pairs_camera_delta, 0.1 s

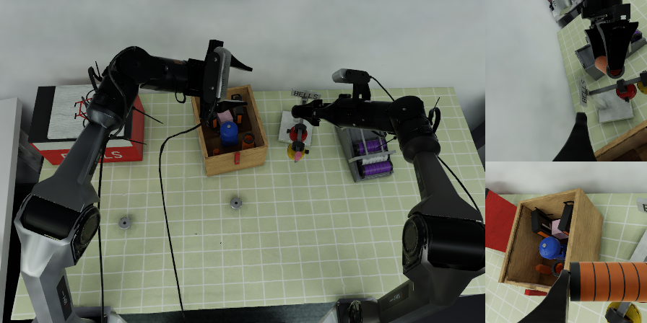R 161 -115 832, -63 -16 76, 77 -9 63, 84. L 0 -148 716, 82 0 57, -15 96 21, 59. Camera 909, 4 -42 -91

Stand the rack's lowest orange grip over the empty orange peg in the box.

R: position x=-37 y=-16 z=-22 rotation rx=+1.6 ry=-7.6 rz=+0.8 grip=-14 | L: position x=+0 y=+0 z=+0 rotation rx=+0.1 ry=+0.0 rz=+0.0 grip=+1
